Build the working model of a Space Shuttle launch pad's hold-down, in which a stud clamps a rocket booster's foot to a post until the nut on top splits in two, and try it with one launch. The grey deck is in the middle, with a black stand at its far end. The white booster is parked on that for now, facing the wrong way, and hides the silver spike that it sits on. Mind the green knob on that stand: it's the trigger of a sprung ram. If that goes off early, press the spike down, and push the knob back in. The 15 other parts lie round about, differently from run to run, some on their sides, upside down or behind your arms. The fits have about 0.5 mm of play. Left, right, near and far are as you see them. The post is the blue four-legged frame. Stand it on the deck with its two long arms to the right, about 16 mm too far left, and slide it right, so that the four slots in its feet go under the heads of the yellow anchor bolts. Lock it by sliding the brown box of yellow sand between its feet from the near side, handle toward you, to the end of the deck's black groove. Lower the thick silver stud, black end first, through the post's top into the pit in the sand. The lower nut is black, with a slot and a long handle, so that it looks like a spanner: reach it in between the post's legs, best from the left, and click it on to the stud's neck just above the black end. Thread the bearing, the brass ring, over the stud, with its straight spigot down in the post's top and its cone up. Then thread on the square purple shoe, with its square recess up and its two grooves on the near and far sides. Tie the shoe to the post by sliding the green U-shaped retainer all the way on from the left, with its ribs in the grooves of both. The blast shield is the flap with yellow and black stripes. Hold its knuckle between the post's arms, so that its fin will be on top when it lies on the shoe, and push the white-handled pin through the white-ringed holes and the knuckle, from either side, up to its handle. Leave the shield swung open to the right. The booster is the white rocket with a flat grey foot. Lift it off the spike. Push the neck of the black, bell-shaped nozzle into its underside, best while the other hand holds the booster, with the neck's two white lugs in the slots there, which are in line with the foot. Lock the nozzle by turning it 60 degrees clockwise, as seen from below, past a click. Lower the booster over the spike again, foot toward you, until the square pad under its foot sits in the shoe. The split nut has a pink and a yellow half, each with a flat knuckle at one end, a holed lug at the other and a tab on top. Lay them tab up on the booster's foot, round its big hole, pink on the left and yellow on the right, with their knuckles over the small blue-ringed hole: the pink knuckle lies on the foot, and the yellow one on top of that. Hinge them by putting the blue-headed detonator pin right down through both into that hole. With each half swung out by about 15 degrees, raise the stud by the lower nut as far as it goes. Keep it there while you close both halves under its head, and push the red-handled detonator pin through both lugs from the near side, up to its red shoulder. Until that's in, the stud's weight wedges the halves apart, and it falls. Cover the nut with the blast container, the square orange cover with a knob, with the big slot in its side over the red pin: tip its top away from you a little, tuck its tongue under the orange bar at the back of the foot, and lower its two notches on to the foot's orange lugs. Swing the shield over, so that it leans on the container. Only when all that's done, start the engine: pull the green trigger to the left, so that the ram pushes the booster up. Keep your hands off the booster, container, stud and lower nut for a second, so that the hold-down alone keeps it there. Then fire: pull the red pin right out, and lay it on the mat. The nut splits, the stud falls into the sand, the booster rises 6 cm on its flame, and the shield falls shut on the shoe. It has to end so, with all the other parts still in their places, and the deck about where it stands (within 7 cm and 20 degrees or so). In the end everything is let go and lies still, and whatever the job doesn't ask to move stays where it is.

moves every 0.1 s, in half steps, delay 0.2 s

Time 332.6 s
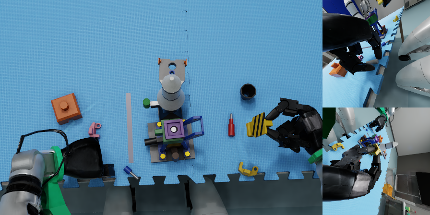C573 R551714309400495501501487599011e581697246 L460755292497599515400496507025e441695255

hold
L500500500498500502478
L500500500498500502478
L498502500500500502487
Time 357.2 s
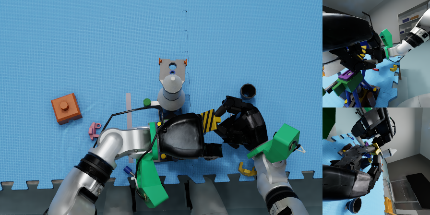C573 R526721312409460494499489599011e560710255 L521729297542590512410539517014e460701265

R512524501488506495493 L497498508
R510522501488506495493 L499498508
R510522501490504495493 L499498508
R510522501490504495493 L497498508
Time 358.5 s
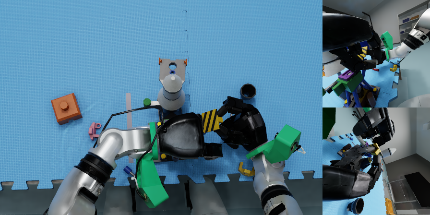C573 R527722313410456495499490599011e557711257 L521728297542590512410540517014e460701265

R508520501490504493493 L500498506
R508520501492504493493 L500500506
R508520501492504495493 L498498506
R508520501490504495493 L498500506
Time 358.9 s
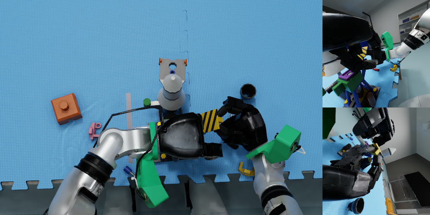C573 R527722313410456495500490599011e557711257 L521728297542590513410540517014e460701265

R508520501490504495493 L500498506
R508520501490504495493 L500498506
R508518501492502503493 L498498506
R508516501491500511493 L498500506
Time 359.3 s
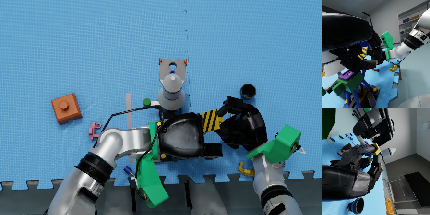C573 R527722313410456495500490599011e557711257 L521728297542590513410540517014e460701265

R508514503491500517493 L500500506
R506510502492498521493 L500500506
R506510502493500514493 L498500506
R504508500496500506493 L500500506
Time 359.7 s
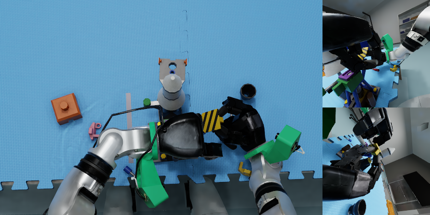C573 R527723313414449495499491600011e553710260 L521728297542590513410540517014e460701265

R504508500 L500500506
R504508500 L500500506
R502506500 L500500506
R502506500 L498500506
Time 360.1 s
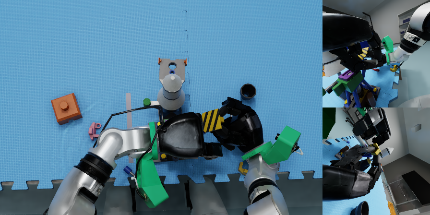C573 R527723313417444496500493600011e549709263 L521728298542590513410540517014e460701265

R502508500 L498500506
R502506500 L498500506
R502506500 L498500506
R502506500 L498500506
R502506500 L498500504
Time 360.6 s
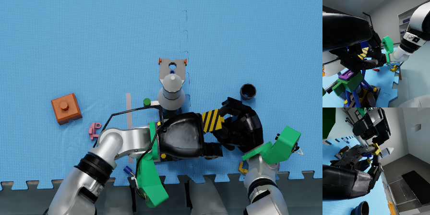C573 R527723313417444496500493600011e548709263 L521728298542590513410540517014e460701265

R502506500 L498500504
R504506502 L500500504
R502504500 L497500508
R502504500 L497498512498500500491
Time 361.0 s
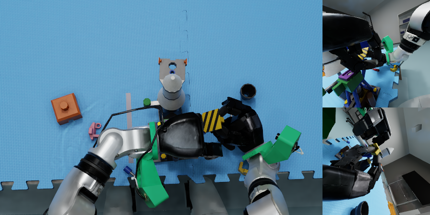C573 R527723313417444496499493600011e548708264 L521728298542590513410540517014e460701265

L497498514
L495498516496500500491
L495500514
L495500514
L495500514502494500491
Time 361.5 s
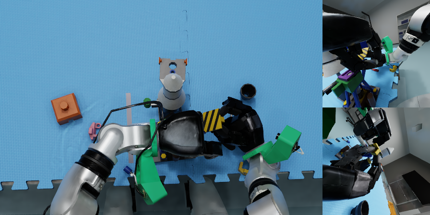C573 R527723313417445496500493600011e549708264 L522728298543590509411541518014e461700267

L495500514502494502491
L495500514502494502491
L495500514502494502491
L495500514502494502491
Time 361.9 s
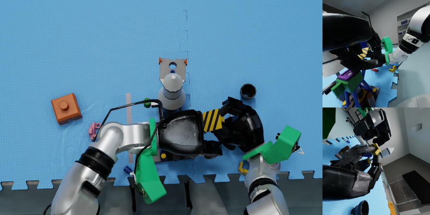C573 R527723313417445496500494600011e549708264 L522728298543590508411541518014e462699267

L495500514502494502491
L495500514502494502491
L495500514502494502491
L495500514502494502491
L495500514502494502491
L495500514502494502491
L497500518502492500491
L496500522500492498491
L496500522500492498491
L497500520502492500491
L497500520504490502491
